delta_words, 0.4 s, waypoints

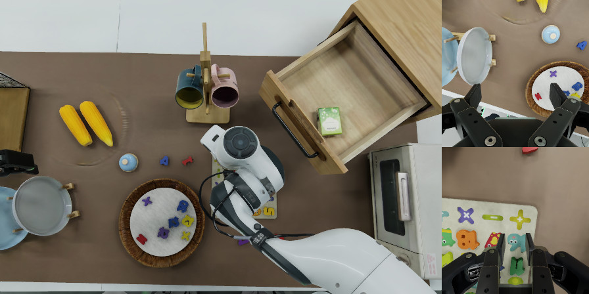R 14 813 71, -8 100 -3, -7 2 100, 30. L -433 504 10, -1 100 -10, 94 4 34, 87. Camera 859, 0 99 15, 100 0 0

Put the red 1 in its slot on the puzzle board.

R left 44 up 16 away 3 tipnear 7 cw 50 tipleft 1 close 1 L open 1
